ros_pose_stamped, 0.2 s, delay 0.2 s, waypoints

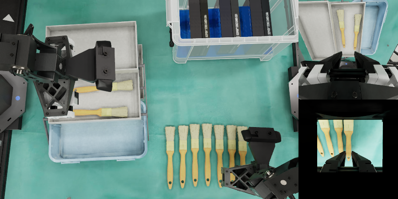R -213 -234 24, -2 2 -100, -4 -100 -1, 14. L -14 177 219, 0 -7 -100, -100 -6 0, 35. Camera -150 0 799, 18 3 -98, 1 -100 -2
right_pose: {position: {x: -0.2131, y: -0.2337, z: 0.0237}, orientation: {x: -1.000, y: 0.019, z: 0.008, w: 0.007}}
right_gripper: {position: 0.0135}
left_pose: {position: {x: -0.0142, y: 0.1774, z: 0.2194}, orientation: {x: 0.727, y: -0.686, z: 0.026, w: 0.026}}
left_gripper: {position: 0.0349}

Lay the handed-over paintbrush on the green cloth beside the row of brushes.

right_pose: {position: {x: -0.2085, y: -0.2417, z: 0.0188}, orientation: {x: -1.000, y: 0.014, z: 0.001, w: 0.002}}
right_gripper: {position: 0.0000}
left_pose: {position: {x: -0.0133, y: 0.1778, z: 0.2185}, orientation: {x: 0.731, y: -0.681, z: 0.028, w: 0.027}}
left_gripper: {position: 0.0356}
